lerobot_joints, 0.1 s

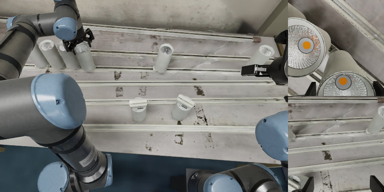R joints -73 -53 -112 -78 81 16, 370 -374 413, 47 -3 -88, -2 -100 2, 88. L joints -75 -107 -92 -71 94 -28, 609 345 184, 0 8 -100, 67 -74 -6, 87. Camera 35 -9 892, 42 2 -91, 7 -100 2
{"right_j1.pos": -72.8, "right_j2.pos": -53.2, "right_j3.pos": -111.8, "right_j4.pos": -78.5, "right_j5.pos": 80.6, "right_j6.pos": 15.9, "right_grip.pos": 100, "left_j1.pos": -75.5, "left_j2.pos": -106.5, "left_j3.pos": -91.6, "left_j4.pos": -70.7, "left_j5.pos": 94.3, "left_j6.pos": -27.9, "left_grip.pos": 100}

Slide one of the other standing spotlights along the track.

{"right_j1.pos": -72.8, "right_j2.pos": -53.2, "right_j3.pos": -111.8, "right_j4.pos": -78.5, "right_j5.pos": 80.6, "right_j6.pos": 15.9, "right_grip.pos": 100, "left_j1.pos": -75.4, "left_j2.pos": -106.6, "left_j3.pos": -91.6, "left_j4.pos": -70.7, "left_j5.pos": 94.3, "left_j6.pos": -27.9, "left_grip.pos": 95}
